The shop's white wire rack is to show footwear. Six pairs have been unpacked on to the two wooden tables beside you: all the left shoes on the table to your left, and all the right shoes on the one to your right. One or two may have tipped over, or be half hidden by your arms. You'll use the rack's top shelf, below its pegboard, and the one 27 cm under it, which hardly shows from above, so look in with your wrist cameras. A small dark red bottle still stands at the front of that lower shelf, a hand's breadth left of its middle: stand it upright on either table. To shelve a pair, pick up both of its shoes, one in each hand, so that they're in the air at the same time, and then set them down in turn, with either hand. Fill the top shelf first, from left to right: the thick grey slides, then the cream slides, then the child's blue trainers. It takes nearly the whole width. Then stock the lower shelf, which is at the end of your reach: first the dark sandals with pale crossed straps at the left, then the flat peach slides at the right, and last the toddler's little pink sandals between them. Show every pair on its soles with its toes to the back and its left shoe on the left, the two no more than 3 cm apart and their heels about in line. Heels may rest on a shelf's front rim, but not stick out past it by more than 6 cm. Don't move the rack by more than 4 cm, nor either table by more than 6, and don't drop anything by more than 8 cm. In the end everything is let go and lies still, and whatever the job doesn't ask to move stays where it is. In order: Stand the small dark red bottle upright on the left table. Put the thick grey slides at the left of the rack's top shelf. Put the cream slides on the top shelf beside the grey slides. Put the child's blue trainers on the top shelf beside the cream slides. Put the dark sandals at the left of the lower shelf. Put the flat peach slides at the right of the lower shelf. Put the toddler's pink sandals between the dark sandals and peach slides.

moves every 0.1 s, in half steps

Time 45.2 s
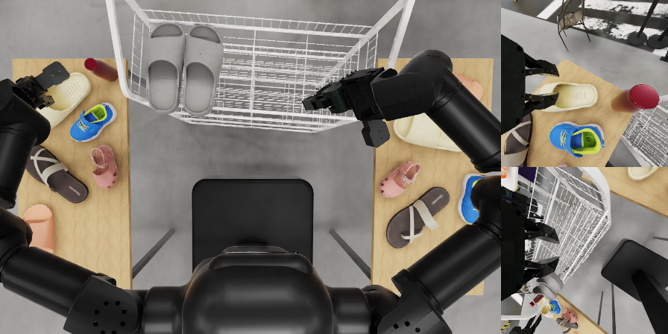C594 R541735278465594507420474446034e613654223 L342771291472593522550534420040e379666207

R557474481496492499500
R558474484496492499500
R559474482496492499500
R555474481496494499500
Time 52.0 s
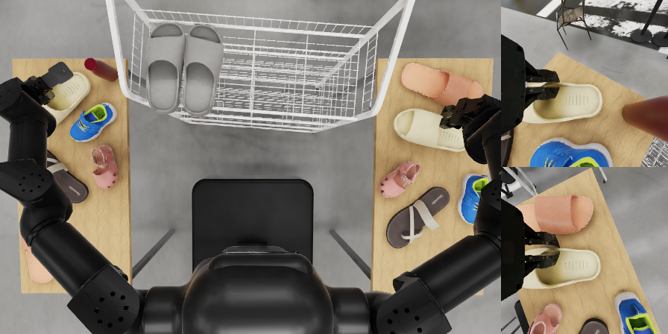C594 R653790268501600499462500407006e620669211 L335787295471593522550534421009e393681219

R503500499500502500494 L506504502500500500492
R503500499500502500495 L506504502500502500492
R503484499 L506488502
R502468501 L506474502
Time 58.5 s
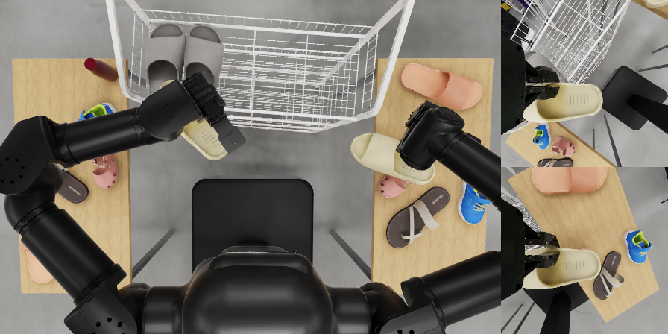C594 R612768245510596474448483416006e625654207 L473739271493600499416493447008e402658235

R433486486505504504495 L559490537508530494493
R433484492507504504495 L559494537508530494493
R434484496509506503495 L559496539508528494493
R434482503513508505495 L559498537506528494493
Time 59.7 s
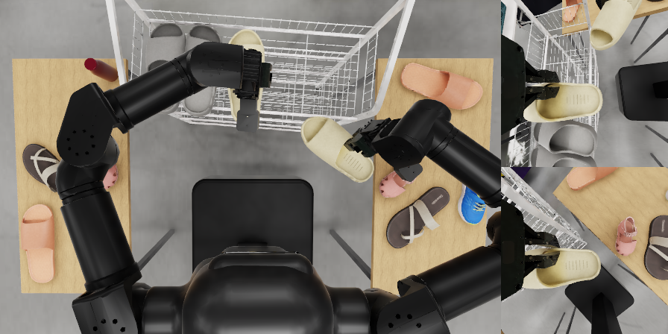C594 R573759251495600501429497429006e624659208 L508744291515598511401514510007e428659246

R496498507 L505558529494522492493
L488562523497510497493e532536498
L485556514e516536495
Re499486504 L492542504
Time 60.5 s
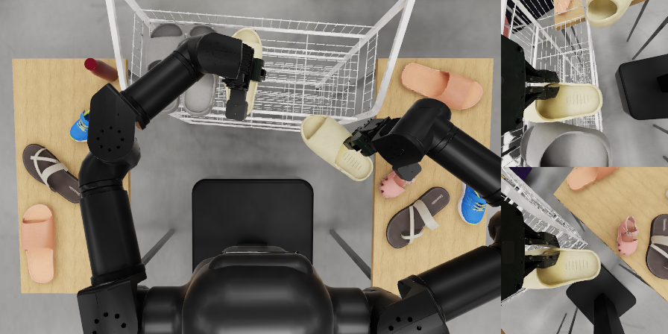C594 R572759252495600501428497431006e623658209 L505762297519598508403518519007e437667246

L501514498
L501512498
L501514498
L498516499
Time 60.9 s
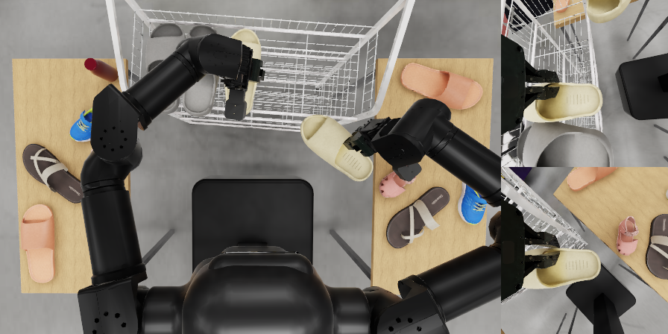C594 R572759251495600501428497431006e623657209 L504764298519598508403518519007e437668246

L500514500
L500510500
Re499488504 L501506498498502499517
Re499488504 L501504496498502499517
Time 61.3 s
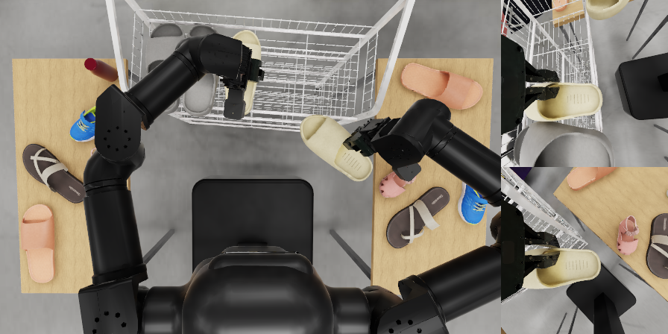C594 R572759251494600501428497431006e623656209 L504766298520598507403518519009e438669246

L503502497500500500514
L503500497500500500506
L501502496
hold
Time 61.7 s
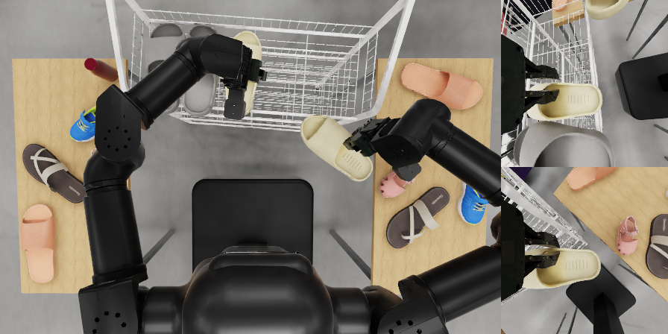C594 R572759251495600501428497430006e623656210 L504766298520598507403518519023e439669246

hold
hold
hold
hold
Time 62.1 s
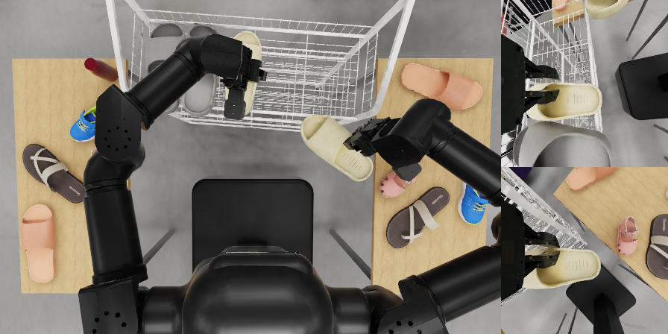C594 R572759251495600501428497431006e623656210 L504766298520598507403518519024e439669246

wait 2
R480498516502506501494 L496476499
R461494533501514503494 L491452497
R458494549502522501494 L487436500
R462496557503528499495 L489434496
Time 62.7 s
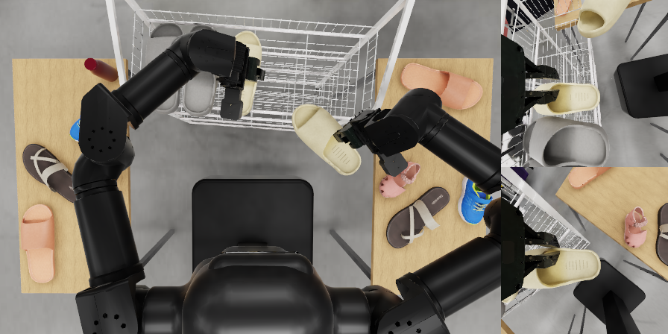C594 R564758258494600503420496440006e619656216 L502757297519598507403518519024e433665246

R462496557503530499495 L473450487503508503500
R465496558501530498495 L455470478506516508500
R465494558499530496495 L445490470503516510507
R465494560499532496495 L443500468499514508507
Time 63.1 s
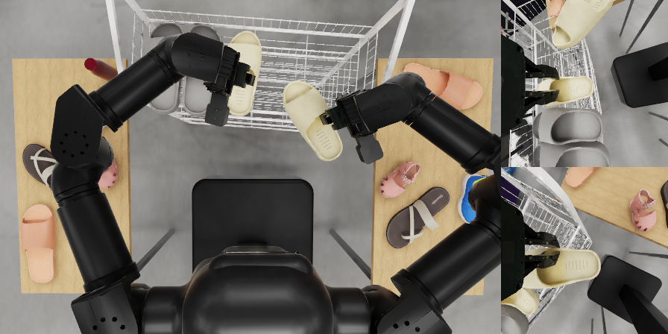C594 R554756269496600504409497458006e611657225 L493752292516599507405513528027e424661245

R465494560499532496495 L437506468499512510513
R465492558498532493495 L438506470499512510510e456506485
R463490557496532492495 L439506469499512508514e457508483
R463490557496534492495e446512534 L441508467498510506510
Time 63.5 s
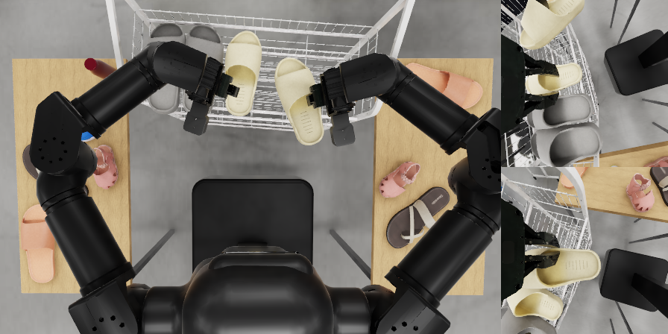C594 R545754280501600501402501481006e600657234 L480753286510599505407507535041e415661242

R463490557497536490495e445516532 L440508467499510508514
R459494552496538492495 L439510469499508510510
R457500545495538490495 L439508469497508509514
R461506540492538487495 L439508469497510508510
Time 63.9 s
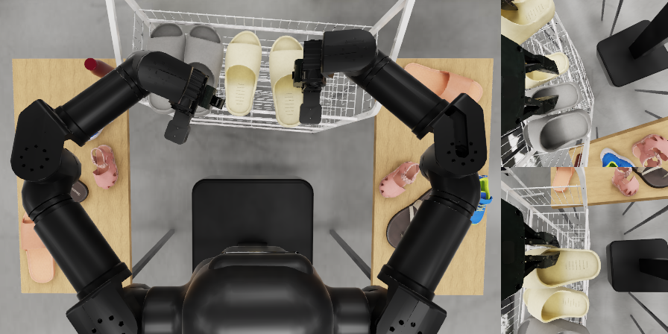C594 R536753290508600496401508508006e587660240 L467755279504600503409502541056e408660238

R469532528494522492495 L439508469499510508514
R483556519499510496495 L441508467499508508510
R495562509 L441508469499508508514
R491556508 L439508469497508509510
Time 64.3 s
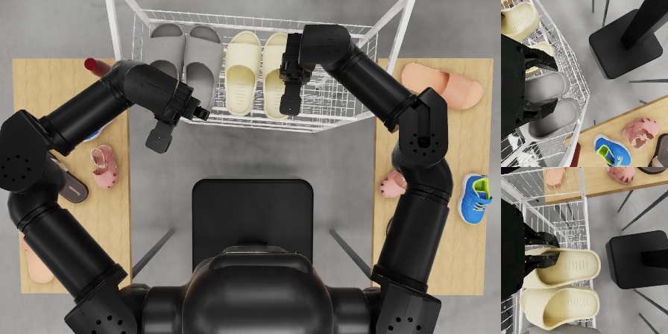C594 R531761293510599495402511515006e577665243 L456756274499600503411498546069e401660234

R496544507 L440508467497508509514
R497536503 L439508469499508508510e467510472
R501520503498500499519 L439510469497508508510e467510472
R503508499498500499519 L441512467497508508506
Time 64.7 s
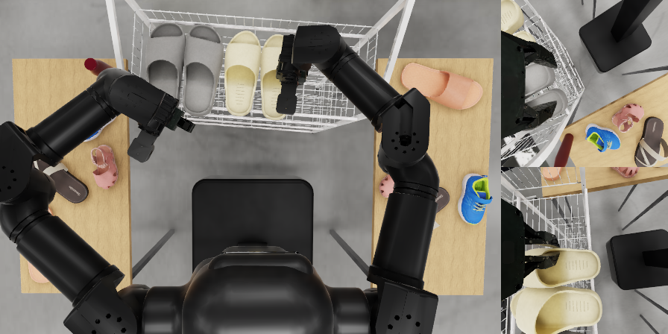C594 R530768294510599494402511515008e571669243 L443758267492600501414493551083e395661229

R504502501500500500515 L446510473497508508500
R503502499500500500506 L453510476498506506500
R504502499 L464510481498504506500
R504502499 L479506488
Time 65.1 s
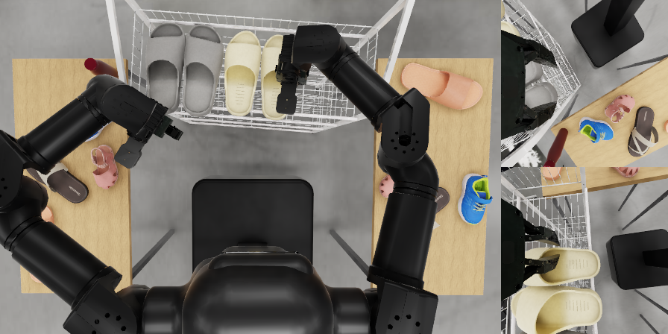C594 R530768295510599494402511515023e571669243 L433760262487599500417490555086e391661225

R504502499 L484506492499502502500
R504502499e503512497 L479506493501502503500
Re503512497 L480506491499502502500
L484504492499502502500
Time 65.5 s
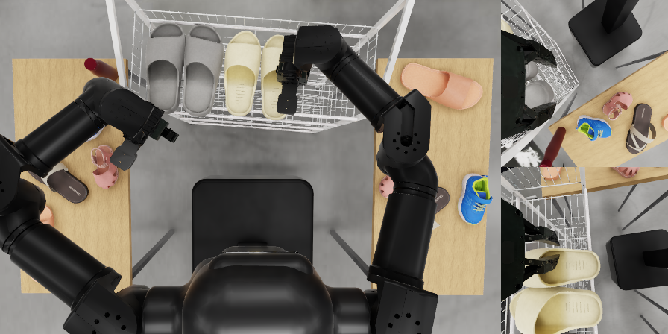C594 R530769294510599494402511515023e571670243 L430761261486599500418488556086e389661224

L485504495
L485504495499502502500
L485504495
L487504495499502502500e498488499
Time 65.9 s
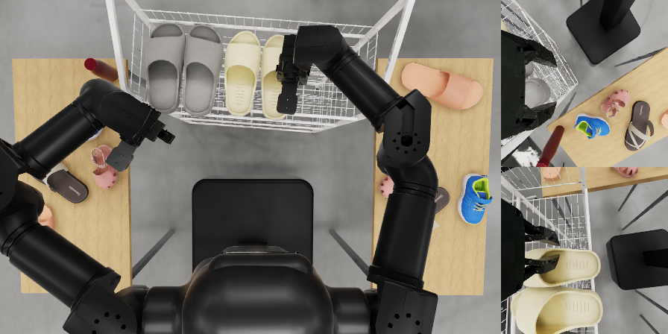C594 R530768295510599494402511515023e571670243 L427762260485599500419488557086e388661223

L493502496e499488502
hold
hold
hold
R497476501 L477508499501502504500
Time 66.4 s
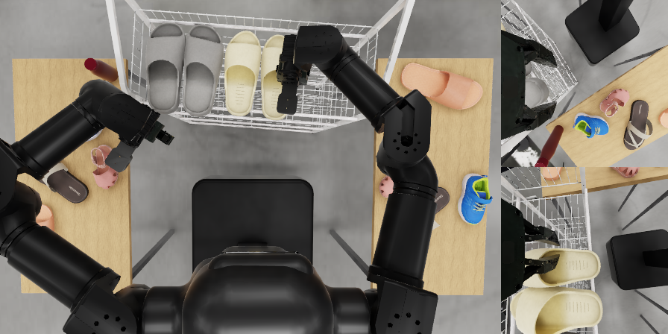C594 R530768294510599494402511515023e572670243 L425763260484599500420487558086e388660222

R495452502 L455516495502504507500
R489432509 L439522494499506508500
R487430506 L436524497499508510500
R498446495500514500500 L433520505501506511500
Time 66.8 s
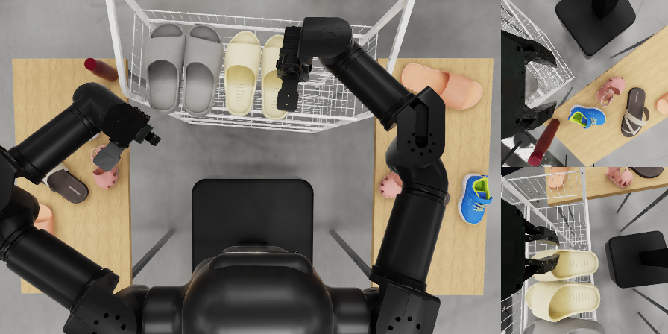C594 R530757295510599493402511515023e574665243 L415766260478598502423482562086e386661220

R508464482498530499500 L432520508502506511500
R524480462494534498500 L432518513502508511500
R530488449491532495500 L435518511500508513500
R534496444489530494507 L433518515500508513500e501492503
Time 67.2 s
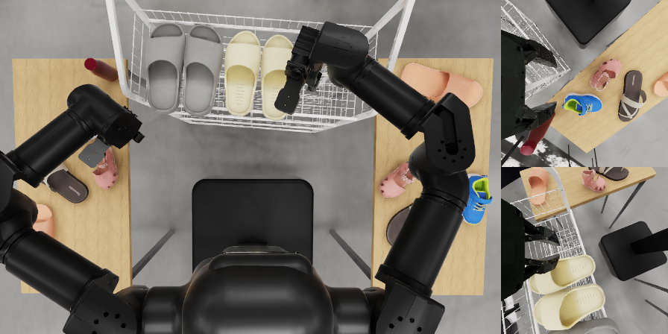C594 R536752287511598486410516541024e587664240 L400771264469595506430473566086e385662219

R533498441489530494507 L433518515501508511500e501490504
R537498441490530492512 L434514520501510511500
R535498440490528492509 L432514519500510513500
R535500440490528492512 L433514517500508513500
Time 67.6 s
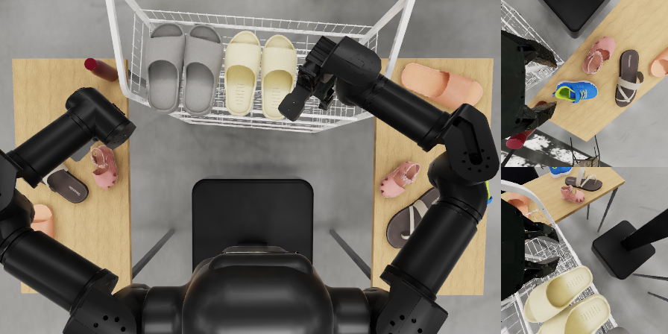C594 R545751276512596476423524559036e597664235 L386774268462592509438467571086e385660219

R535500440492528493508 L435514518499510510500
R535500440492528493511 L461506510498506506500
R535500440492528493508 L487500500
R536500438492528493512e536482476
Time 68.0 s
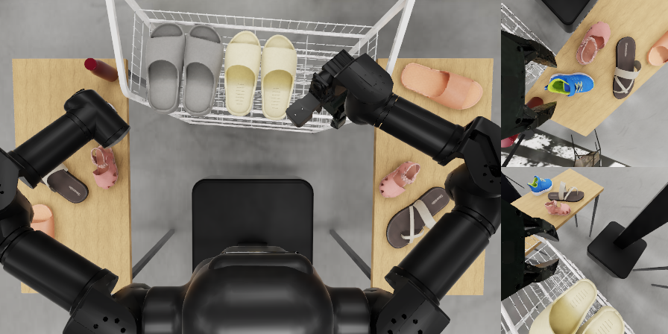C594 R553751264511594468440532573048e605663229 L380775270459591510442466574086e385660219

R536498438492526493508e534480476
R538496443492526491511
R535496440492528491508
R535496440494528492511
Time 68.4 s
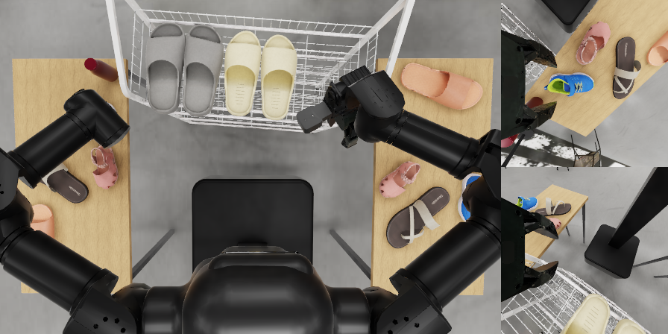C594 R560751254510592462456538581058e611661224 L380775270459591509442466574086e385660219

R535496440494528492508
R535498440492528491512 Le504490508
R535498440492528491508e526484473 Le504488508
R539496441493528489512e525482470
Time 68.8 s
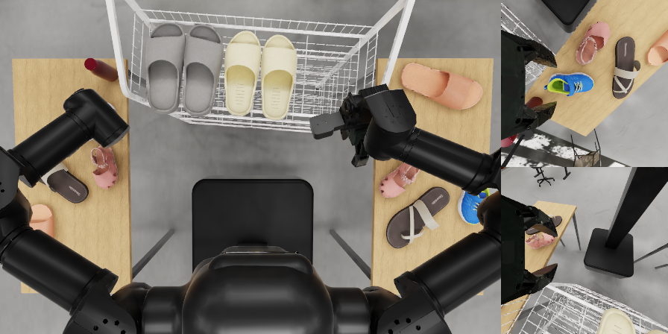C594 R568750242506589455477545586071e618659217 L379775270459591509442466574086e386659220

R543494447494530487508
R545496450494532487512
R547498455494532487509
R551500469494534485507
